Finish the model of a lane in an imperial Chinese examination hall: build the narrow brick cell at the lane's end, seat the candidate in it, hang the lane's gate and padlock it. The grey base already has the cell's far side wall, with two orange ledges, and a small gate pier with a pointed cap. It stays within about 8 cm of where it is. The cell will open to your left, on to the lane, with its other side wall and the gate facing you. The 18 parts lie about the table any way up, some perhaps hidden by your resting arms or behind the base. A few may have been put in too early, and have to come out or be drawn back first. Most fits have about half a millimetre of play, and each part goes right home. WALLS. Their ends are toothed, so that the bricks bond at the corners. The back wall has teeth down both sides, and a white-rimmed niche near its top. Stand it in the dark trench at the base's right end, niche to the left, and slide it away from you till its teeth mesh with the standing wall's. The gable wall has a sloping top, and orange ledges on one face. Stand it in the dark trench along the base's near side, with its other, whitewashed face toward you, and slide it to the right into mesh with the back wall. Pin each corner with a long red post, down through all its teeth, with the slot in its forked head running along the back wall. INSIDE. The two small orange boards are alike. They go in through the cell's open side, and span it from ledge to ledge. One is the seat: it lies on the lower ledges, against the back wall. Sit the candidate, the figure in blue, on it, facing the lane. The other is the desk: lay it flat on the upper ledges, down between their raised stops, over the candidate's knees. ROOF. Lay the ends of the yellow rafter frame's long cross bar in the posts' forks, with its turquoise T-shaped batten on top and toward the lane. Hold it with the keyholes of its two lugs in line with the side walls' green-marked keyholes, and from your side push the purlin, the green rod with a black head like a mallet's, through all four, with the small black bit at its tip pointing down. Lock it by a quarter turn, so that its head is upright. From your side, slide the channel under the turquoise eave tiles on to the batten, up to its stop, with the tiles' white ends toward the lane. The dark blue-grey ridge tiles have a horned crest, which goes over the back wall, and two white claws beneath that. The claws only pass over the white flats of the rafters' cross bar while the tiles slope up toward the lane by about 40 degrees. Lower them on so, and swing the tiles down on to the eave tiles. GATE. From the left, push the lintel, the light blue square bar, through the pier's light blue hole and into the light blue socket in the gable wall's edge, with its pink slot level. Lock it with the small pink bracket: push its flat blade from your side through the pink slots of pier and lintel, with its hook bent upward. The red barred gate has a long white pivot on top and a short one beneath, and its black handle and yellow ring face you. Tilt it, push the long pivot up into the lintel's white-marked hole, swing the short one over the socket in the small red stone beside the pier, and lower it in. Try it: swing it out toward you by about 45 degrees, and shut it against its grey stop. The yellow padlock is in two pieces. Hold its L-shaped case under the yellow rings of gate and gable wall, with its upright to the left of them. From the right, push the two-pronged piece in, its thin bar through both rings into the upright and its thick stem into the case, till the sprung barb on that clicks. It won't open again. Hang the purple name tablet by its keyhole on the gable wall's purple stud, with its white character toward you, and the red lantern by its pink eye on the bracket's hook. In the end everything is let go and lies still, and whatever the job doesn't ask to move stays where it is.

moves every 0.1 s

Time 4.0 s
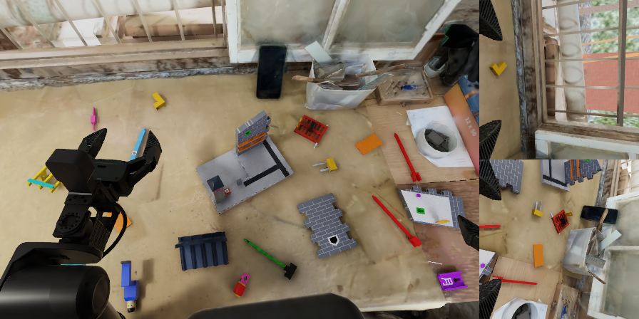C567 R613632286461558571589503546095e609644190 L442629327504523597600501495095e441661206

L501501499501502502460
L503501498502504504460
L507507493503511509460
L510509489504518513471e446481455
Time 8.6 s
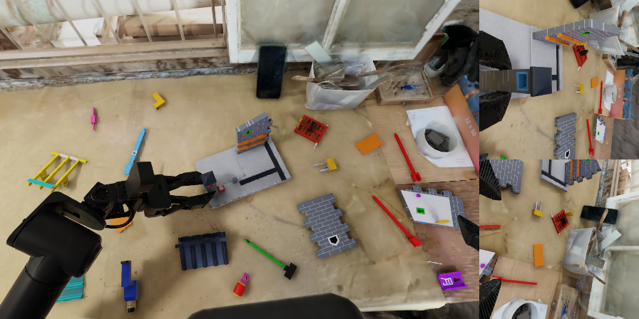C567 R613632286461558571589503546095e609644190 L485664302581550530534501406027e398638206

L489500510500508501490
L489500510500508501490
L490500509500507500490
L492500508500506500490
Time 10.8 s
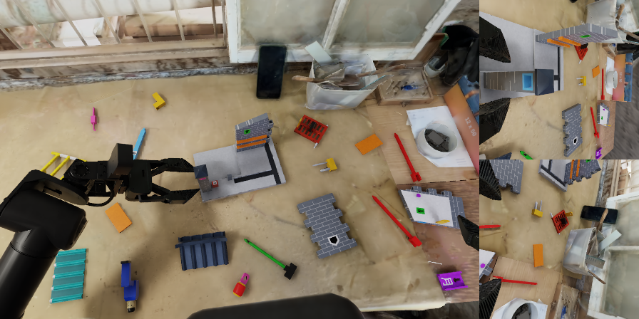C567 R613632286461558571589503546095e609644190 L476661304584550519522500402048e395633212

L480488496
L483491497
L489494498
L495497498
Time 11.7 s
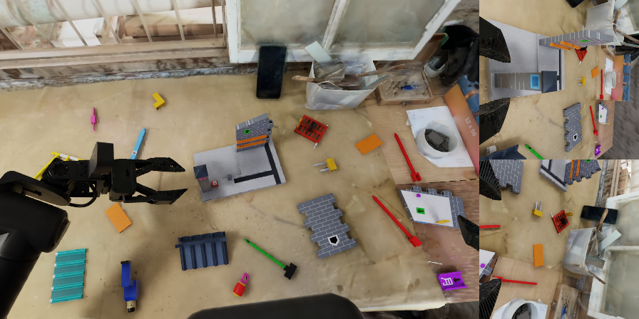C567 R613632286461558571589503546095e609644190 L470657303584550519522500402047e392630209

L498492498499499500488
L496478495496498499491
L495468491492497497500
L499454486490497497500
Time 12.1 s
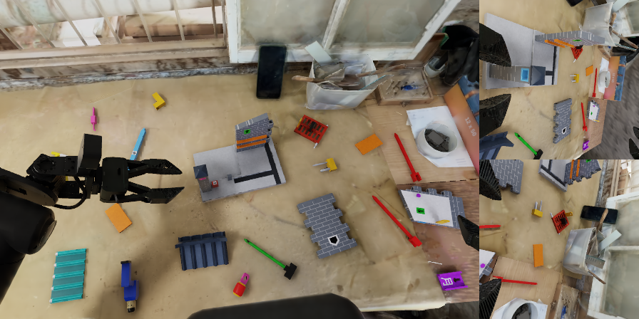C567 R613632286461558571589503546095e609644190 L469648299586549516524489404038e390627211

L504446481487498498500
L516449480488502501500
L526455482489505503500
L541473482489507504500
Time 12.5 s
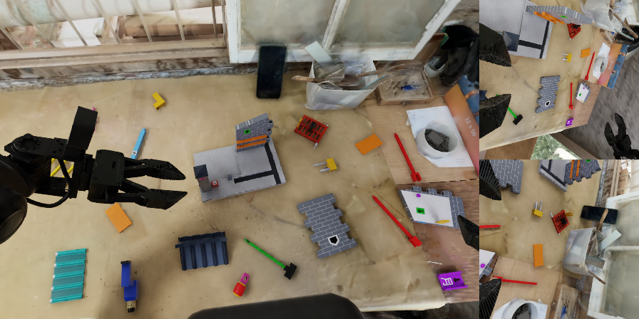C567 R613632286461558571589503546095e609644190 L477632290585552503522469407038e391622224

L552487485491508505500
L558506486494507504500
L558518489498504502500e534517535
L556530488500500500500e530525513
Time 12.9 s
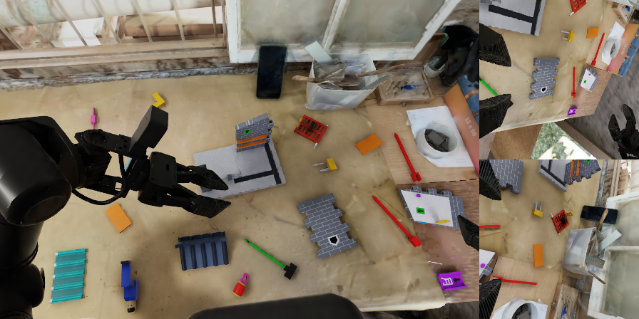C567 R613632286461558571589503546095e609644190 L499636286583556495519464409038e404629241

L551537492501496499500
L550542488503495498500
L549545486504494497500e516533473
L547545485507494497500e504525466
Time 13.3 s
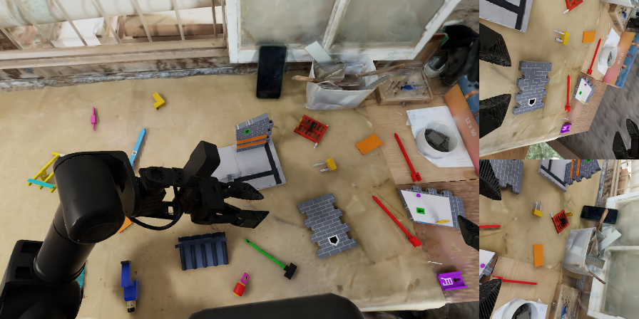C567 R613632286461558571589503546095e609644190 L519651285584553508527471408038e413642236

L544549483508494498500
L541545480510496499500
L537541479512498500500
L528533483512500502500
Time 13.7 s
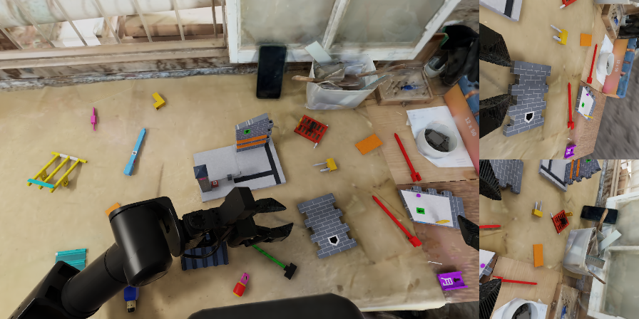C567 R613632286461558571589503546095e609644190 L534668282583550524534489407038e415648224

L521529483511502503500
L512518491509502503500
L507513491505502502500
L503505498503500501500
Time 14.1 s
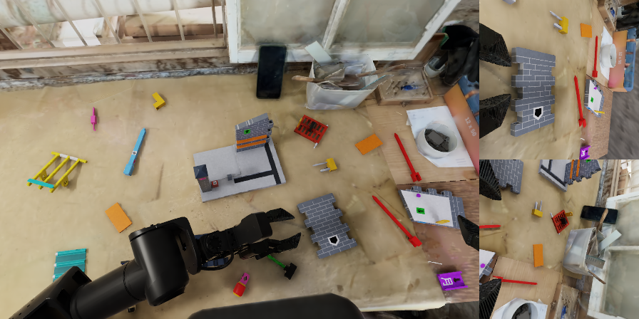C567 R613632286461558571589503546095e609644190 L538674279582550528532500405038e414649222

L500503499
hold
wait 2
L505503501
L510506502
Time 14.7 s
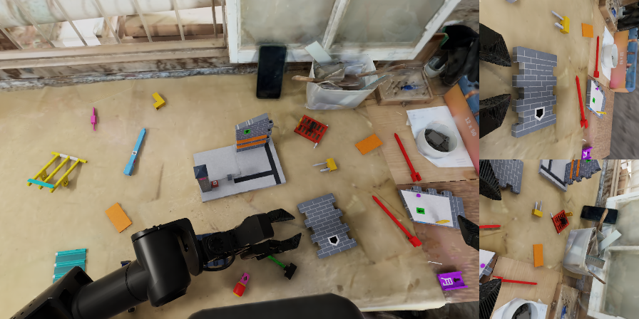C567 R613632286461558571589503546095e609644190 L539675279582550529533501406038e415649223

L514508503
L515508504
L514506504
L512505504
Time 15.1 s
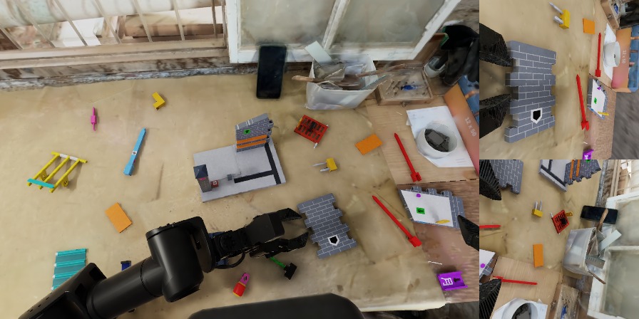C567 R613632286461558571589503546095e609644190 L545678281582550529533501406038e420651224

L509504503
L507503502
L503502501500501500470
L501500501500501500470
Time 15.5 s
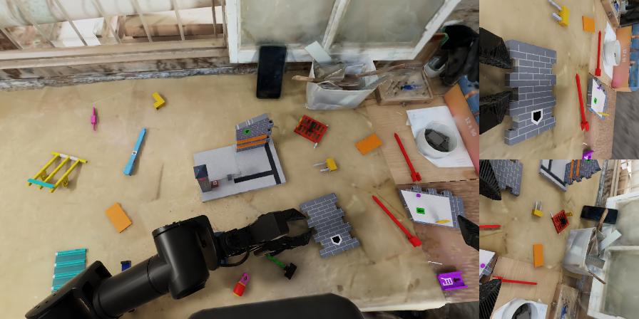C567 R613632286461558571589503546095e609644190 L547679281582550528532501405026e422652225

L500500501500500500477
L500500501500500500489
L500500500500500500489
L500501500500500500489
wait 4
L500495500
L500489500
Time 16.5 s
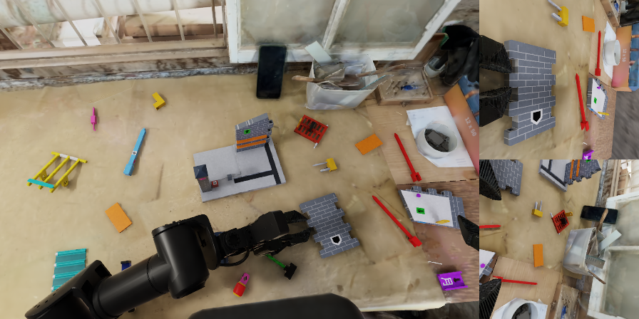C567 R613632286461558571589503546095e609644190 L546679281582551528532500405020e421652226

L500480501501500499490
Re504493491 L501472501502501497490
R494499501501497499460e506491490 L498461501503504492490
R491498501500495497460 L495453502505507488490
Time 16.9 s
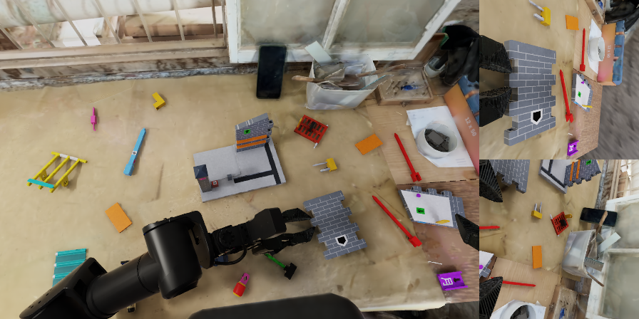C567 R611632286459558571587502549083e610642188 L546667280586544525528500404020e419650227

R476494507502489495460 L486445508503508488490
R464491511504483493460 L481439511499509489490
R451486518507478490466e517491511 L473438526493505493490
R443483523508476489476e523487519 L468443533486503497490e506487533
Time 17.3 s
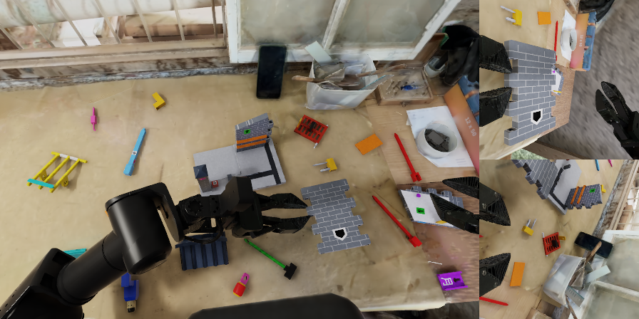C567 R596628291449559563573489568034e615640192 L538646284593535510515488402020e414644232

R440483527509477487487 L464448541483497499490e514490535
R440482531510478487500 L463453543482492499490
R439481532511479486500 L465463539484487499490
R440482533512479486500 L467468536487484498490
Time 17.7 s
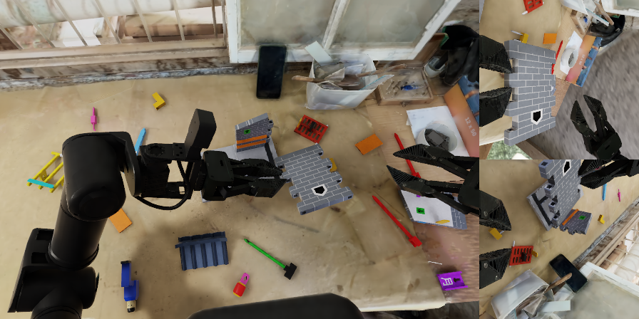C567 R573622303443561556546467582026e625632208 L523632297592537512527463411020e419641243

R439483533511480486500 L467472531487481495490e495495503
R440485533511482487500 L465474533487477493490e474489491
R444486530511483488500 L458485536485472493490
R449488526509484489500 L456490534484469492490
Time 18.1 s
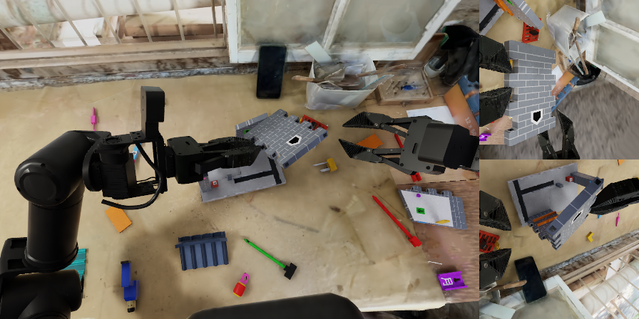C567 R550617316441563550517449584025e632618229 L509622311587533538550443435020e413640239

R455488524508487490500 L457499530484468492490
R460488522509488491500 L461505527485468492490
R457487521510486492500 L468512521486471493490
R453487521510485492500 L474514517487474493490
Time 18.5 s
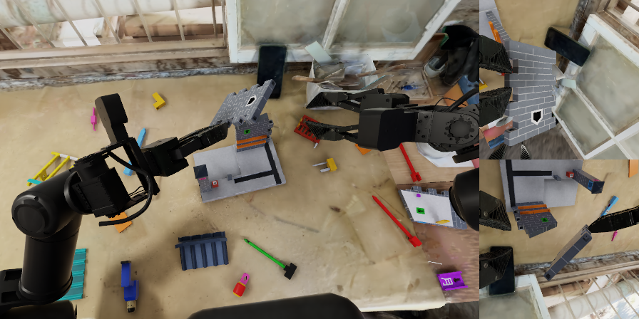C567 R534615325441566547494438578025e630607247 L493624322566536566564428475020e412645226

R444487521511478489500 L481512512489480494490
R438486522513473486500 L486511509491484495490
R446488521513472486500 L491507506494489497490
R455489516512471486500 L497504503497494498490
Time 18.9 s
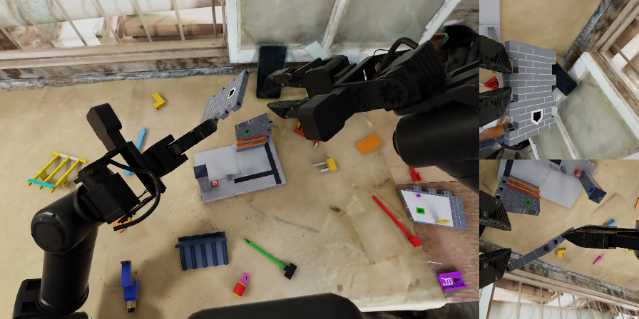C567 R514612332441572537452432556025e617604266 L487629326553541574563423497020e417650222

R469492513510475487500 L499500501
R475493510509477489500
R482495506507481492500
R487496504505485494500
